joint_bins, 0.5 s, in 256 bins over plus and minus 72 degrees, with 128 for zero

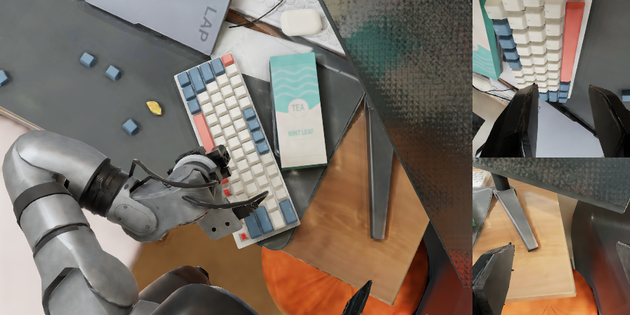R joints 29 -8 6 -47 8 25 5, 231 -140 109, 94 15 -30, 15 -99 -3, 80. L joints -40 73 -64 -52 70 52 -92, 228 184 96, 44 22 -87, -82 49 -30, 39. Camera 94 21 977, 18 15 -97, 64 -77 0

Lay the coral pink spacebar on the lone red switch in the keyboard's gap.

128 128 128 128 128 128 128 255 128 128 128 128 128 128 128 128
